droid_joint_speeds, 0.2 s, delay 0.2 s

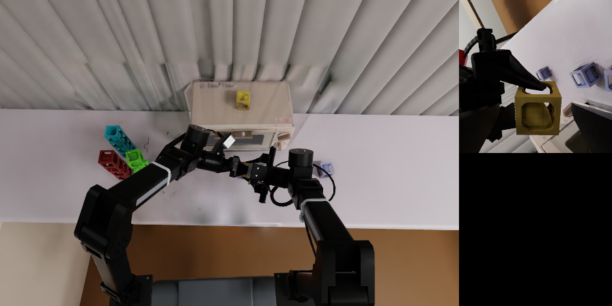R joints -1 88 44 -5 -54 -67, 340 -108 191, 38 80 -47, -91 23 -34, 44. L joints -31 112 74 -13 52 -20, 341 -94 198, -5 -89 -46, 41 40 -82, 84. Camera 56 -47 960, 41 -1 -91, -1 -100 0

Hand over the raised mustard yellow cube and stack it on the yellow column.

[0.00, 0.00, 0.00, 0.00, 0.00, 0.00, 0.70, -0.04, 0.05, 0.02, 0.07, 0.00, -0.03, 0.50]
